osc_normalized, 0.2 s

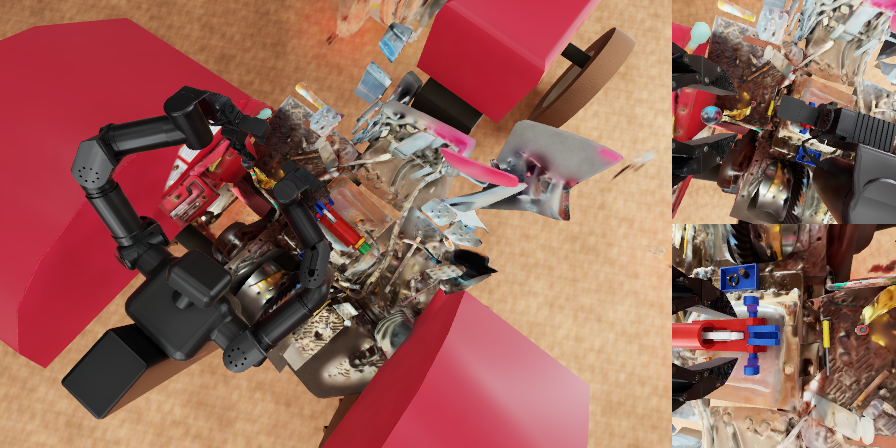R 502 -55 246, 1 -16 -99, 100 -4 2, 53. L 467 173 488, 4 -25 -97, -96 -28 3, 52. Camera 324 -289 1586, 12 10 -99, 66 -76 0

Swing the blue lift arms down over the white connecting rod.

[0.005, 0.150, -0.041, 0.010, -0.003, 0.019, -0.05, 0.000, 0.000, 0.000, 0.000, 0.000, 0.000, -0.02]
